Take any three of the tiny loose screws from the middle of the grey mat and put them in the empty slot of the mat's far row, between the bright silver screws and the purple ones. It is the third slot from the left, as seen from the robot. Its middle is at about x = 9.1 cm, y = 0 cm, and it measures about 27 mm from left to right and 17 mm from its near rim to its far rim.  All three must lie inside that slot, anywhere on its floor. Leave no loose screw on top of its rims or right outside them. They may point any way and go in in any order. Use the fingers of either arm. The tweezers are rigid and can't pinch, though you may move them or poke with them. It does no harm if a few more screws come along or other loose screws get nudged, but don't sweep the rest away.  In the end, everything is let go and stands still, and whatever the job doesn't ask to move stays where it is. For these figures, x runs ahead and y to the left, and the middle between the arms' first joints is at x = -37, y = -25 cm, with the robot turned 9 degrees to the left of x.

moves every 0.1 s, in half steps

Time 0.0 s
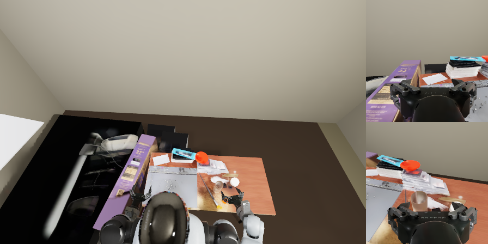C552 R584793335483558580598499522102e568753189 L440791344516527595598503483102e413738188

L510512508484502503460
L517524517468502508460
L525510523468504508460e442546547
L527510521468504508460e435560563
L529514517467506510460
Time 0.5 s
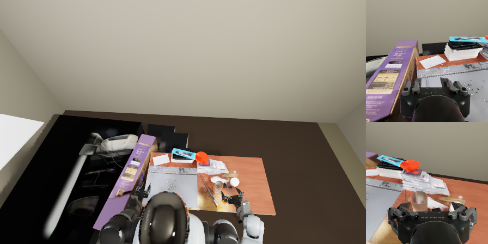C552 R584793335483558580598499522102e568753189 L444800347514556582598505480040e401747201

L531514516468506508467
L529520511468504508483
L530528504465508512494e294484764
L528540495457508516500e350472781
L522546493455508518500e411480766
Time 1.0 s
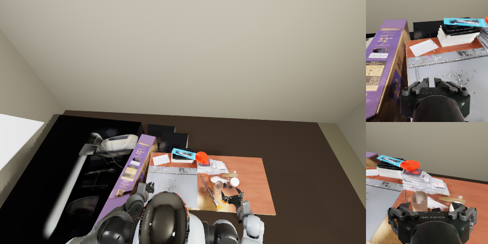C552 R584793335483558580598499522102e568753189 L454806348515577562597501475015e371753245

L517550489453508522500e460486736
L514548491455506522500e498496700
L520546491459506518500e524506661
L524542495465504514500
L527542489467504510500
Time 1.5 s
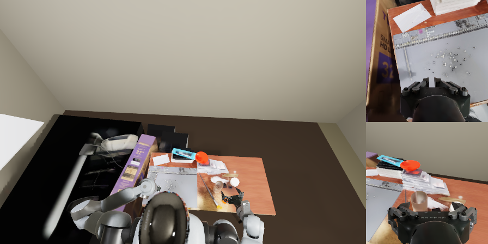C552 R584793335483558580598499522102e568753189 L461818343506596527595503469015e372754287

L524536491472502509500e518462611
L512530495478500509500e513456595
L508524494484502507500
L510520493488502505500
L508516494490500503500
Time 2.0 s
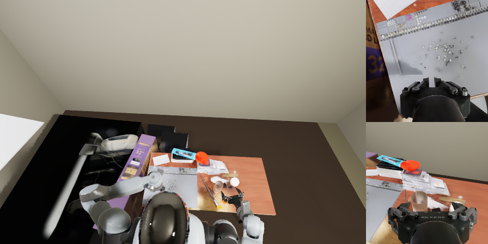C552 R584793335483558580598499522102e568753189 L466825340501600509594502467015e377748306

L506514494490500501500
L504514496492500504500e508478534
L506512496492500504500e510470541
L506510496492500504500
L504510496494500502500
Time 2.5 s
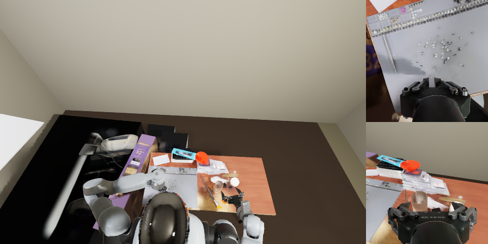C552 R584793335483558580598499522102e568753189 L467827339499600502594501467015e380745313

L502506498e503486516
Le501484514
hold
hold
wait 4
L500506500
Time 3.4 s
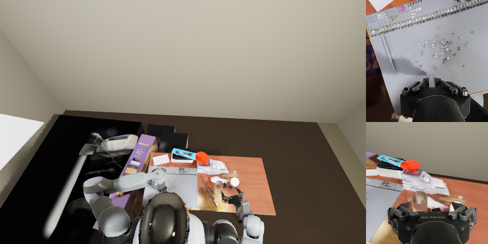C552 R584793335483558580598499522102e568753189 L468828339499600501594501467015e380743315

L500514498
L498510498e501476518
L498510496e501468524
L496510502
L498510498
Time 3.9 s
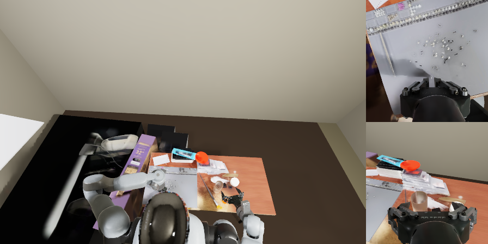C552 R584793335483558580598499522102e568753189 L467831338499600501594501467015e380740317

L500510498e503476520
L500514496e505470524
L496508502
L498506500
L502504502e507476520
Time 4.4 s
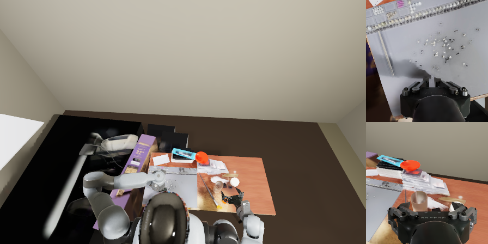C552 R584793335483558580598499522102e568753189 L467833338499600500594501467015e380736321

L502506500e509468526
L500504502
L500506498
L502506500
L502506500e509476520
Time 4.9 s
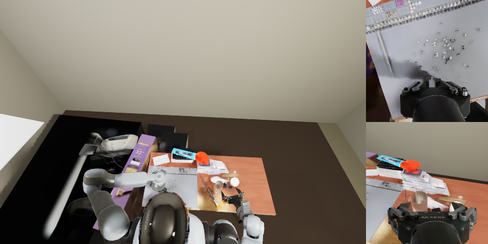C552 R584793335483558580598499522102e568753189 L467834338499600501594501467015e381732323

L500506498e511472523
L498508498
L500500500
hold
hold
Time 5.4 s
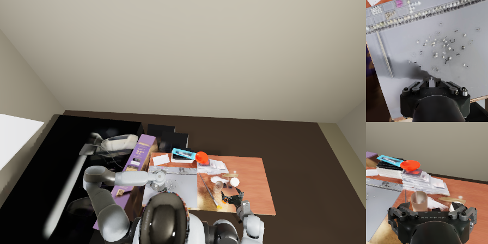C552 R584793335483558580598499522102e568753189 L468834338499600501594501467014e382728326

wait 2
L500504500
L498506498
L498504498500500500495
L498504498500500500495e500492504
L498504498500500500495e502492504
L498504498500500500495
L498504498500500500495
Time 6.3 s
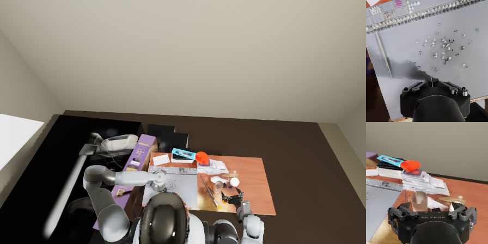C552 R584793335483558580598499522102e568753189 L468835338500600501594501467004e382727327

L496502498
L496502498
L496502500
L496490498500500500508
L496478498
L502480500
L506490502e504488508
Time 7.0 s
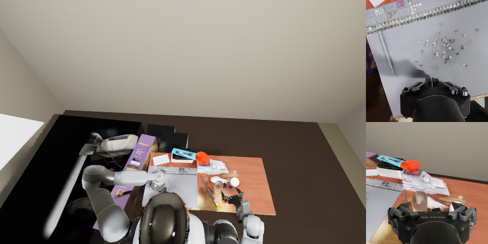C552 R584793335483558580598499522102e568753189 L467832338499600501594501467004e381726326

L504496500e504490506
L504496498
L504498498
L504498498
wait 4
L497494512500496500500
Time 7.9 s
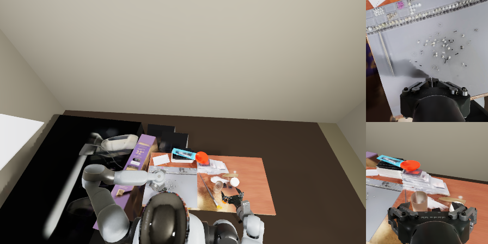C552 R584793335483558580598499522102e568753189 L467832338500600501594501467004e381725327

L495488524500492500500
L489488552500488502500
L482490571500488502500
L487494555502492500500
L487496551502494500500e503480510
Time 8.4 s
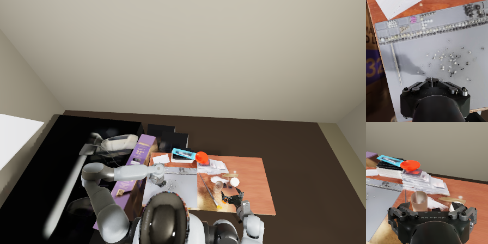C552 R584793335483558580598499522102e568753189 L465830349500600500597500474004e382722328

L485498561500494502500e507478512
L480496573502492502500
L482498571502492500500
L482500575500492500500
L482500579500492500500
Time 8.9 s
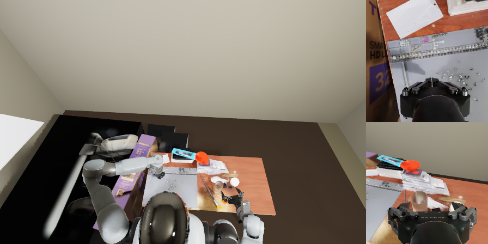C552 R584793335483558580598499522102e568753189 L462829365499600500598501479004e384719331

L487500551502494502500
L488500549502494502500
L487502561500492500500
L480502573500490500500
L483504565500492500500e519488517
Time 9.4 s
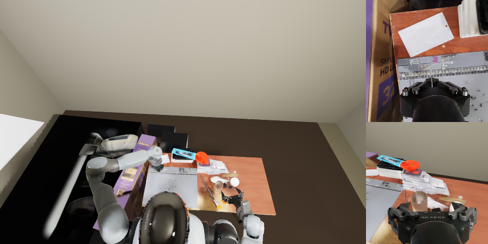C552 R584793335483558580598499522102e568753189 L459830379499600500599501485004e387719334

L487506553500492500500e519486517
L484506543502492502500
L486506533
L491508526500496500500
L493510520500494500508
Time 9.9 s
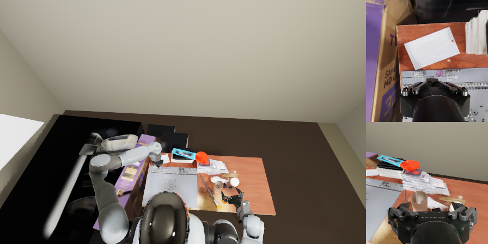C552 R584793335483558580598499522102e568753189 L457831388499600500599501490001e391717336

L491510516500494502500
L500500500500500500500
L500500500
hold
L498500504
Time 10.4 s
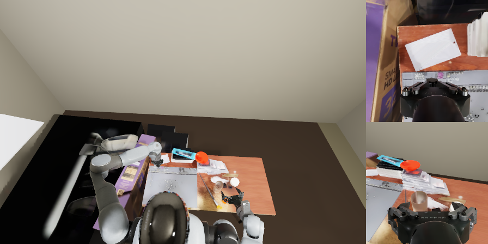C552 R584793335483558580598499522102e568753189 L457832389499600500600501490000e392717337

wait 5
L500502492500512500514
L503502484500526502507
L501500484498518502500
L497496490500516502500
L497502486500520500500
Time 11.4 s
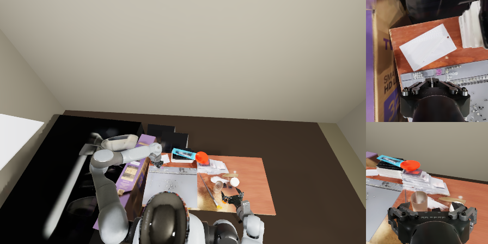C552 R584793335483558580598499522102e568753189 L458832387499600500597501477005e395708340

L497502484500522502500
L497500484500522502500e535442518
L499500484500522502500
L497500486500520502500
L499502488498510502500e520474507
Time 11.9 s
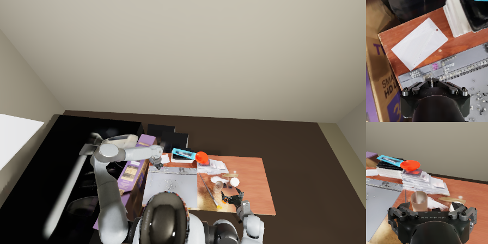C552 R584793335483558580598499522102e568753189 L458832384499600501591501458005e401696343

L496500496e512484505
hold
hold
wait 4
L502504500
L504508502
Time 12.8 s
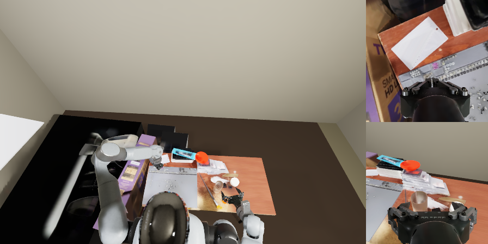C552 R584793335483558580598499522102e568753189 L458832383498600500590502457005e404694344

L502510500e528482509
L502510500e534472510
L496504502
L496502502
hold
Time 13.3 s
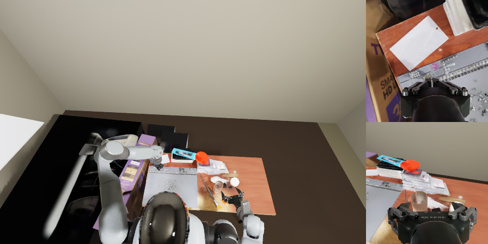C552 R584793335483558580598499522102e568753189 L458834383498600500590502457005e408691346

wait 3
L502500498
hold
L502502498
L500504498e532474508
L500504498e538468508
L496502502
L496504500
hold
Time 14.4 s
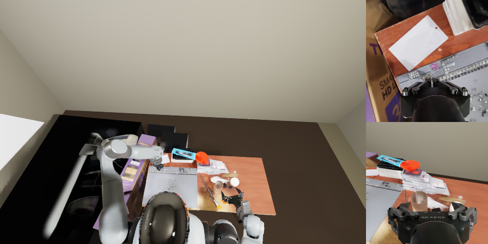C552 R584793335483558580598499522102e568753189 L459835383498600500590502457005e413688347

L500504500e526484503
L500506500e532480506
L500500500
hold
hold
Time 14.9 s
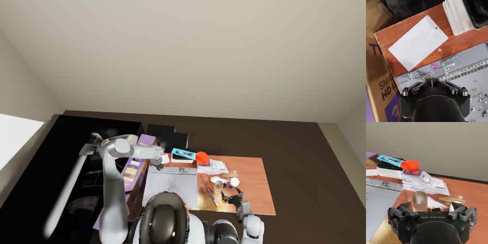C552 R584793335483558580598499522102e568753189 L459835383498600500590502457004e417686348

hold
L500502500
L500504500
L500504500500500500496
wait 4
L500496500500500500508
L500490500
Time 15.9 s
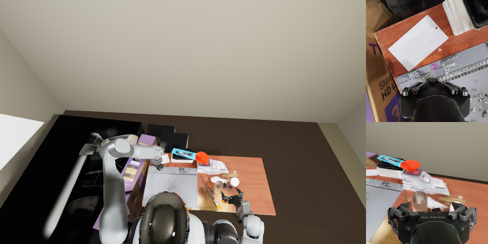C552 R584793335483558580598499522102e568753189 L459835383498600500590502457002e418686348

L500484500e510480499
L498484498e510476497
L498490498
L498498496
L500500496
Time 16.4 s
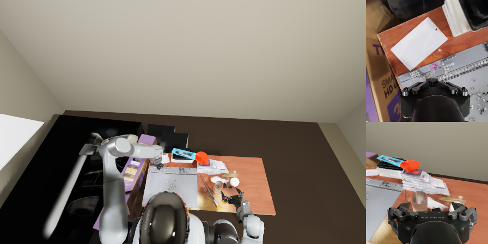C552 R584793335483558580598499522102e568753189 L459832383498600500590502457002e419683347

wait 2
L498498504500486500500
L495496512500472500500
L491496526502470500500
L491498530502472500500e472520497
L493500522500480500500e468524496
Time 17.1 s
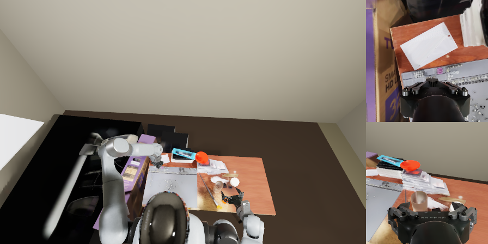C552 R584793335483558580598499522102e568753189 L457832386497600500597503476002e416684347

L497502516500480498500
L497504516502474498500
L495504514502478500500e458538492
L498508506500490500500e460542494
L504512504
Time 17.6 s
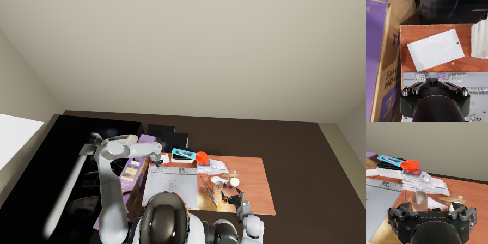C552 R584793335483558580598499522102e568753189 L456833389498600500600502493002e409692346

L502512502
L500506502e486520497
Le486516495
hold
hold
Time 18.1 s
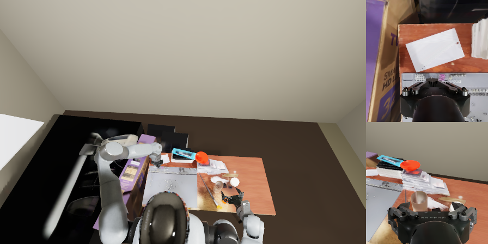C552 R584793335483558580598499522102e568753189 L456834389498600500600502493002e407695346

hold
hold
L498500502500500500514
L498500500500500500507
hold
hold
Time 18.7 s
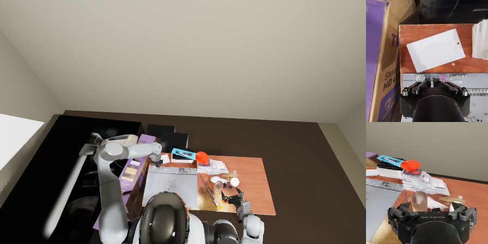C552 R584793335483558580598499522102e568753189 L456834389498600500600502493008e406695345

hold
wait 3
L502492500
L500482500
L503476486500514498507e471498489
L502474470500526498507e465498484
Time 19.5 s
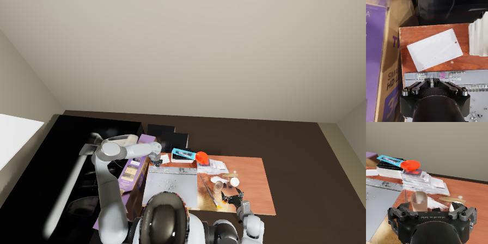C552 R584793335483558580598499522102e568753189 L455831388498600501599502486010e403693344

L507482442498526498505
L510486428498524500500
L507492438498518500500
L503496438498518500500
L501498432500520500500
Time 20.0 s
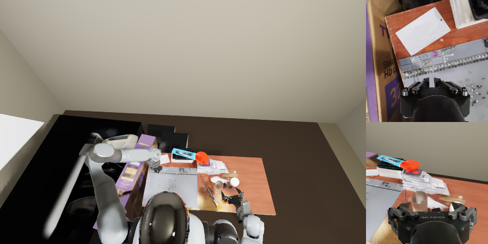C552 R584793335483558580598499522102e568753189 L456828375498600501595502469013e398691341

L504500426498520500500
L503502432498518500500
L503502446500516498500
L500504454498514498500
L502504462498512500500e516480505
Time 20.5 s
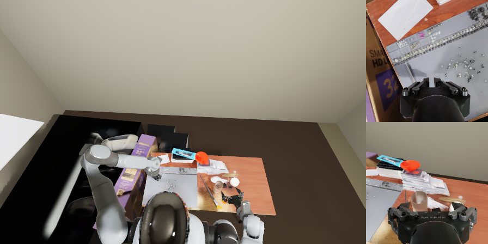C552 R584793335483558580598499522102e568753189 L457829359499600501589501454013e394689339

L501502472500508500500e524474509
L499504480500510502500
L497508484500510502500
L501510484498510500500
L501510482498510500500e524484509
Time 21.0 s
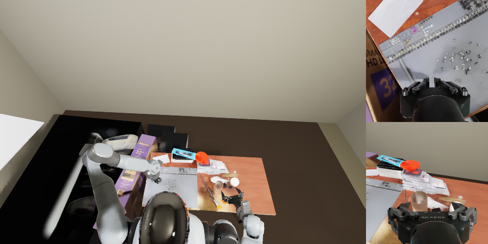C552 R584793335483558580598499522102e568753189 L458830356499600501585502447013e397687340

L499510484500510500500e529478511
L499506490500510500500
L496504492
hold
hold
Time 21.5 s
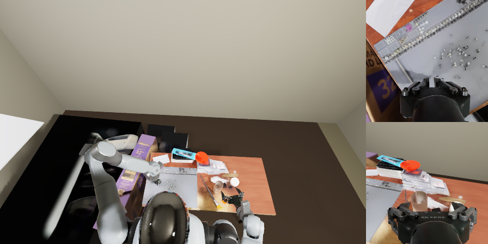C552 R584793335483558580598499522102e568753189 L458832353499600501582501442013e401684341

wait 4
L498506498
L498512496
L500514496
L500512500e526492509
L500508504e530486509
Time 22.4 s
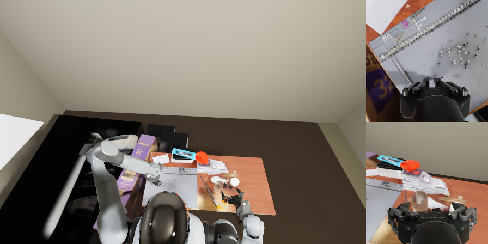C552 R584793335483558580598499522102e568753189 L458834351499600500581501442013e404685343

L498504506
L498504506502498500495
L498504506502498500495
L498504506502498500495
L498504502500500500495
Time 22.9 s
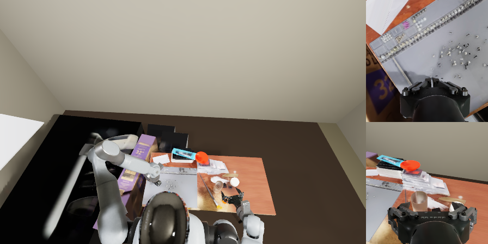C552 R584793335483558580598499522102e568753189 L458835352499600500581501442004e405684343

L498502502500500502495
L498502504
L498502504
L498502502
L498490502500500500508
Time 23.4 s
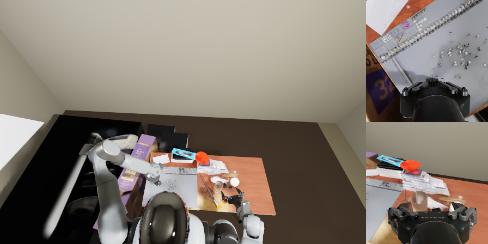C552 R584793335483558580598499522102e568753189 L458834352499600500581501442003e406683343

L498478502
L500480502
L500492498e506488498
Le508492500
hold
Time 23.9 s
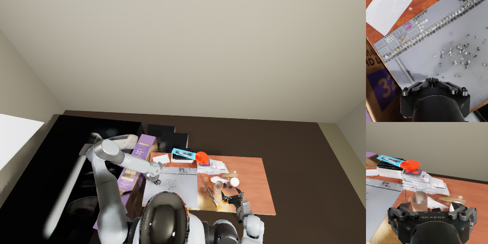C552 R584793335483558580598499522102e568753189 L457832353498600500581502442003e406681343

hold
L504498498
hold
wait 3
L501494516500486500500
L502486530500474500500
